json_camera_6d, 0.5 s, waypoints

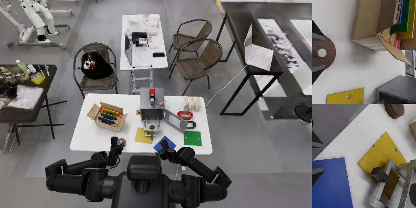R 20 392 1371, -55 10 83, 73 -43 53, 32. L -292 314 1351, 3 -27 96, 100 6 -2, 40. Camera 1380, 2 -55 -83
{"right": {"position": [0.020, 0.392, 1.371], "rotation": [-0.410, -0.897, -0.165, 0.729, -0.431, 0.531], "gripper": 0.032}, "left": {"position": [-0.292, 0.314, 1.351], "rotation": [0.056, -0.962, -0.268, 0.998, 0.062, -0.016], "gripper": 0.040}}

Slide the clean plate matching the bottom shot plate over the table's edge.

{"right": {"position": [0.016, 0.407, 1.361], "rotation": [-0.396, -0.902, -0.173, 0.733, -0.424, 0.533], "gripper": 0.031}, "left": {"position": [-0.292, 0.314, 1.351], "rotation": [0.057, -0.964, -0.261, 0.998, 0.063, -0.014], "gripper": 0.040}}
